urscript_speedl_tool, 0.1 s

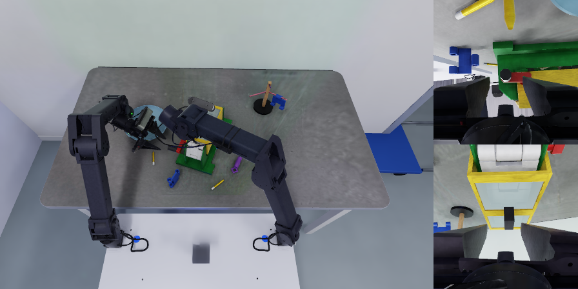R -38 732 536, 22 71 67, -94 -2 33, 44. L -205 831 510, 82 52 -25, 32 -6 94, 46. Camera 928, 2 85 52, 100 -2 0

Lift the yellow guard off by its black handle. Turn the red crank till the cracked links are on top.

speedl(in_tool([-0.028, 0.018, 0.065, 0.04, -0.01, -0.09]), a=5) # right
rq_move(129) # right
speedl(in_tool([-0.040, -0.004, 0.073, 0.00, 0.00, 0.00]), a=5) # left
rq_move(124) # left
